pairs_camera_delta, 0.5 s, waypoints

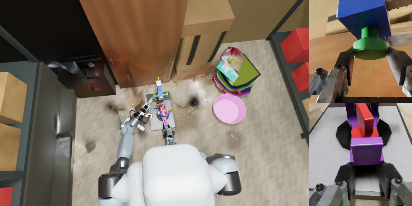R 86 169 1492, -20 -66 73, 97 -22 7, 30. L -7 -43 1309, 60 -80 -1, -3 -4 100, 42. Camera 1493, -1 -34 -94

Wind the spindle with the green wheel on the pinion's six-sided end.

R: position x=+0 y=+0 z=+0 grip=-15 | L: position x=+0 y=+0 z=+0 rotation rx=+0.0 ry=+0.2 rz=+0.3 grip=+15
